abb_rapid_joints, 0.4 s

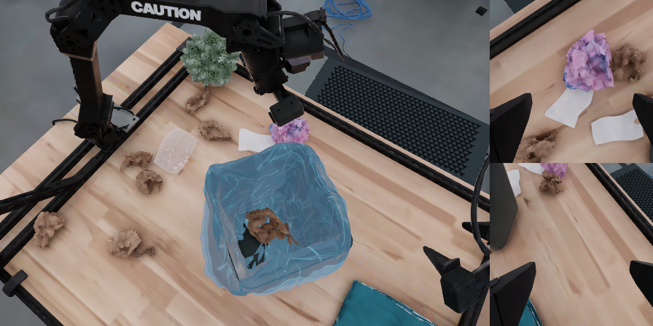R joints -49 47 46 -48 -16 -17, 153 -271 194, 30 60 -74, 89 -45 0, 79. L joints 35 108 99 -65 -3 -23, 241 116 158, 20 -17 -97, -53 -85 4, 80. Camera -110 -60 710, 33 25 -91, 57 -82 -1
T_ROB_R: MoveAbsJ [-48.9,47.2,45.7,-48.1,-15.9,-17.0], vmax, fine, tool0;
T_ROB_R: g_MoveTo 78.8;
T_ROB_L: MoveAbsJ [35.4,108.1,99.0,-65.0,-3.1,-23.4], vmax, fine, tool0;
T_ROB_L: g_MoveTo 79.8;

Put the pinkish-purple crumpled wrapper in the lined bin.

T_ROB_R: g_MoveTo 79.5;
T_ROB_L: MoveAbsJ [36.1,115.3,109.5,-72.3,-3.0,-24.7], vmax, fine, tool0;
